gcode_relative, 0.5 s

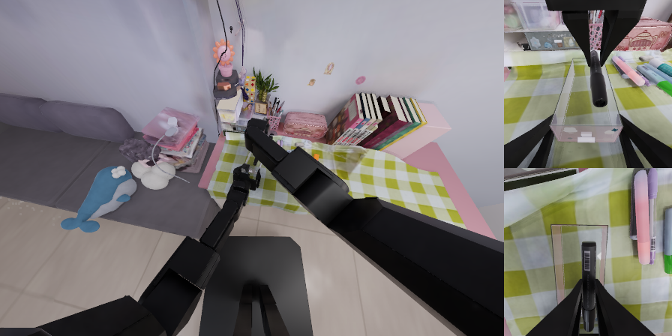R 617 -7 76, 17 -7 -98, -31 -95 1, 15. L 543 31 35, 92 -30 -25, -31 -95 0, 71. Base. Camera 216 25 597, 51 0 -86, 1 -100 0

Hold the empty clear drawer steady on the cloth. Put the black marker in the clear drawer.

T1 G91 G1 X9.7 Y15.2 Z-14.4 A2.6 B2.3 C0.2 S0.0
T2 G91 G1 X0.0 Y0.0 Z0.0 A0.0 B0.0 C0.0 S59.9
